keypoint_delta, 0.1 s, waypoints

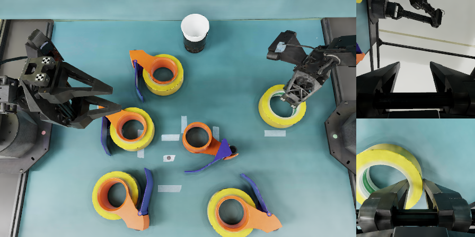R 296 645 259, -1 100 0, 64 0 76, 20. L -130 374 142, 100 0 -2, 1 -98 19, 50. Camera 679, -4 96 28, 100 4 0

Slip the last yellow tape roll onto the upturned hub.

R499483500512499514486499483 L501501500500496500500505499
